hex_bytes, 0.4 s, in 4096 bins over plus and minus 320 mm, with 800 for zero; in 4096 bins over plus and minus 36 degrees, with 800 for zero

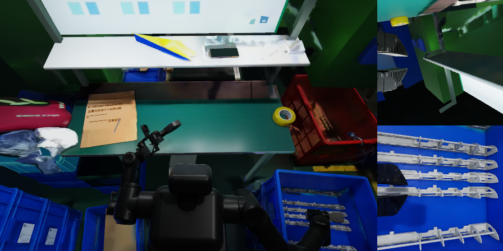R 761 1382 118, 32 95 -2, -9 1 -100, 17. L -56 980 593, 83 -31 47, -15 -93 -34, 24. Camera 1182, 0 86 51, 100 0 0

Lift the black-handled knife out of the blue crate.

7AE6BA7CC93A75486ADB9800800800800800800C66
